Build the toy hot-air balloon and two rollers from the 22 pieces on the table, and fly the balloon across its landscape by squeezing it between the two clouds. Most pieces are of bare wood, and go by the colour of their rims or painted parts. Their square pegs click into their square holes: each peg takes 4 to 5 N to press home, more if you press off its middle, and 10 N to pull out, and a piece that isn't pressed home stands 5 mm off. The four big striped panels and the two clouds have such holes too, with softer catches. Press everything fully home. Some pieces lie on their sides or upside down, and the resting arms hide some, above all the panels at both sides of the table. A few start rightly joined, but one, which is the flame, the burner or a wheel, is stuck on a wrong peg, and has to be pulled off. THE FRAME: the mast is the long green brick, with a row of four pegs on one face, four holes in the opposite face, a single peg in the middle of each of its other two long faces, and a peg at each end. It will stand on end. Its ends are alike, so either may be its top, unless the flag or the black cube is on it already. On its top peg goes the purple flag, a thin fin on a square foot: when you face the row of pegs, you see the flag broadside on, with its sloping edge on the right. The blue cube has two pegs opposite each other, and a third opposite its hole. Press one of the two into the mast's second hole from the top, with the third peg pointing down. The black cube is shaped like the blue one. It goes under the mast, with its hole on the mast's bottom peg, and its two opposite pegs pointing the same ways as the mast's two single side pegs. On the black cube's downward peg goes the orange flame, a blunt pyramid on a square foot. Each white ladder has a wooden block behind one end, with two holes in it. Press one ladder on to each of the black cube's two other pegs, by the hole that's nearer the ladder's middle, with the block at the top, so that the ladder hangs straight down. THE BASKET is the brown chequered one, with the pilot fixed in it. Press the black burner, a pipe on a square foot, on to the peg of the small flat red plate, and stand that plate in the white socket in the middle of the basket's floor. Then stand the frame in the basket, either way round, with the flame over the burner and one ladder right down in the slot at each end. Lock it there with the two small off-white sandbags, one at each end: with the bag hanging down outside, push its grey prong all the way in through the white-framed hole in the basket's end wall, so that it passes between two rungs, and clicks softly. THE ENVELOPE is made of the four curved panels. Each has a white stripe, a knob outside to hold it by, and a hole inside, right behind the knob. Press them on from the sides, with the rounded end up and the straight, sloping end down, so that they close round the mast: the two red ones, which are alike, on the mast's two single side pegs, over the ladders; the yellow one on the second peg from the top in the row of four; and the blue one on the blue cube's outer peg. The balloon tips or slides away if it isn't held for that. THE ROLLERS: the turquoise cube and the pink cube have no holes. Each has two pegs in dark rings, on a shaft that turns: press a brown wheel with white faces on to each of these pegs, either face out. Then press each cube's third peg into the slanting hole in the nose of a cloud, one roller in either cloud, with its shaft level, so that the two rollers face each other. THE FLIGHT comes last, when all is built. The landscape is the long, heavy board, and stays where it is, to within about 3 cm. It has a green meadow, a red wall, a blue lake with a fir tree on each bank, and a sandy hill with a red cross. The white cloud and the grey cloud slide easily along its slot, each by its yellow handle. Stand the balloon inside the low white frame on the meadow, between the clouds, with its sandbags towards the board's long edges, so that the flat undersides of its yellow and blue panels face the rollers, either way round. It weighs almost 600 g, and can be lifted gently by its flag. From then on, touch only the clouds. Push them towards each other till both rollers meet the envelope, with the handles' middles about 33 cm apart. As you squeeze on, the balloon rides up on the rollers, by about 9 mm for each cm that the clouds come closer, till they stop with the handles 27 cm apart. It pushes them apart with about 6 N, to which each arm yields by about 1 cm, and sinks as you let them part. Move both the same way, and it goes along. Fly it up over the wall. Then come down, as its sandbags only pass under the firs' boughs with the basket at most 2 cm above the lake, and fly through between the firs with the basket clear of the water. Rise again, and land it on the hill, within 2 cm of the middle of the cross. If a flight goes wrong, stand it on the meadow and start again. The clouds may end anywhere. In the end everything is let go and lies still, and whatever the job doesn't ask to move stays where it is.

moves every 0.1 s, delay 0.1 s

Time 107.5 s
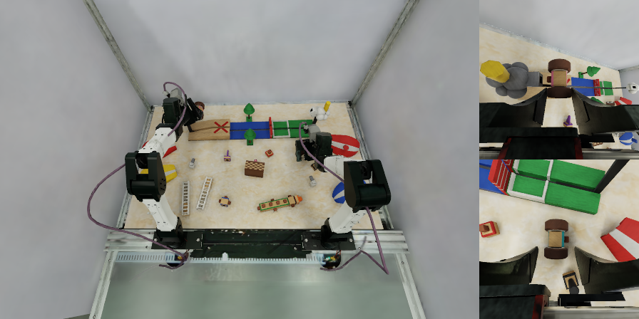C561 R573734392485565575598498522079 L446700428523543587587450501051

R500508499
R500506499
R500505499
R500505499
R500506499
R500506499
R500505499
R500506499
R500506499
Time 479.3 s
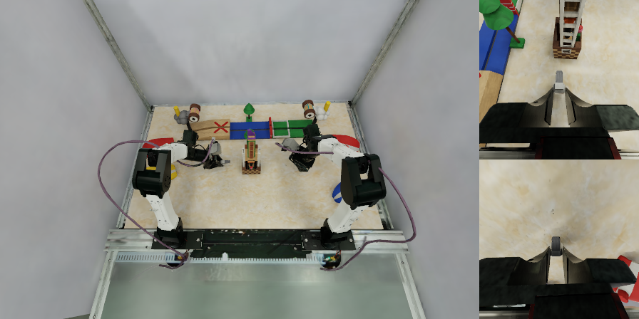C561 R563736371473595517550498587025 L476735375589546504506498400025

R496503496 L518503496500505493490
R496503496 L516502499501504493490
R496503496 L515502500500503493490
R496503496 L514503498499502494490
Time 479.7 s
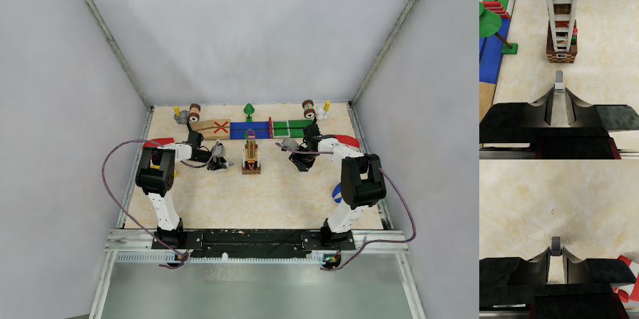C561 R563736371473595517550499587025 L480736375589545502503499400025

R496503497 L513504497498502494490
R496503497 L513505496498502494490
R497503497 L510506494497502495490
R497503497 L507506493497501495490
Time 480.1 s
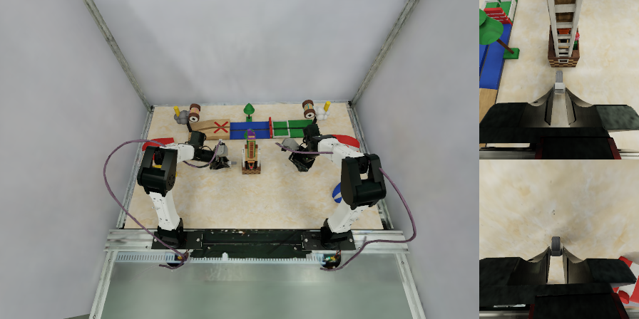C561 R563736370472594517549499587025 L483737376590544502502501400025

R498503497 L505505492496501495490
R498503497 L503505492497501496490
R498503497 L503505492497502496490
R498503498 L503505491497502496490
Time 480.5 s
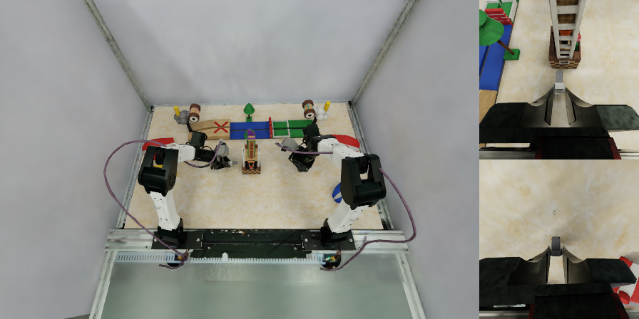C561 R563737370472594517549499587025 L483737376590543503503501400025

R498503498 L503505491497502496490
R498503498 L503505491497502496490
R499502498 L503505491496502496490
R499502498 L503505490496502496490
R499502498 L503505490496502496490
R499502498 L503505490496502496490
R499502498 L503505490496502496490
R499502498 L503505490496502496490
R499502498 L503505491497502496490
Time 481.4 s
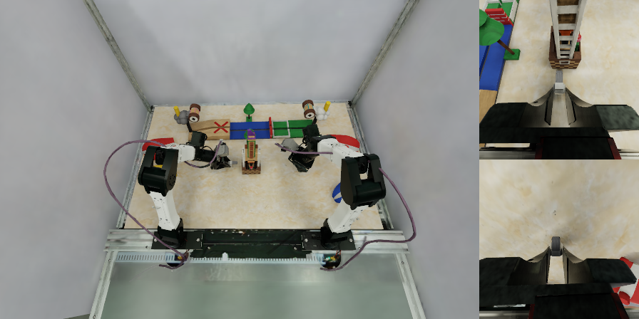C561 R563737370472595517549499587025 L483737376590543503503500400025

R499502499 L502503494498502497490
L502500497499502498490
L501498499
L501497500
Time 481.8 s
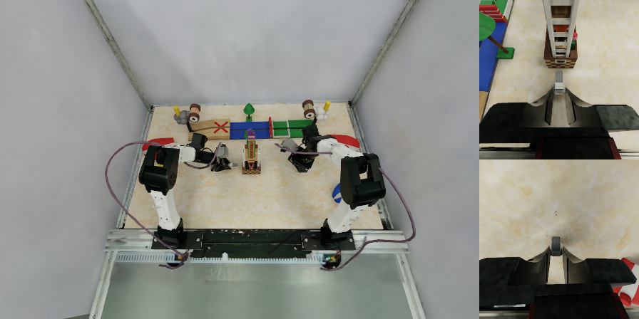C561 R562737370472595516549500587025 L484738374591542501502497400025

L501498500
L501498500
L501498500
L501497500
L501497500
L501497500
L501497500
R500502500 L501497500
R500505500 L501497501
R500507500500500499490 L501498502
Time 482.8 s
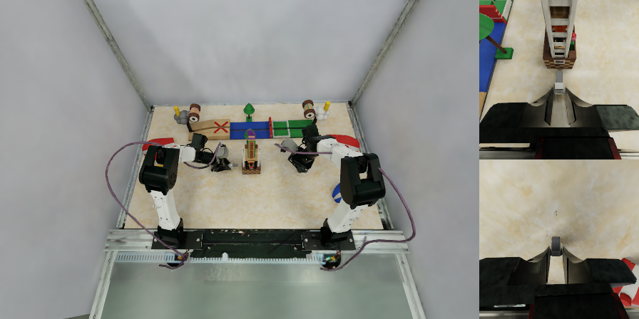C561 R562738370472595516549500587025 L484738373591541500502496400025

R500509499 L501498503
R500510498 L500498504
R501510498499500498490 L500498504
R502507499 L501497504
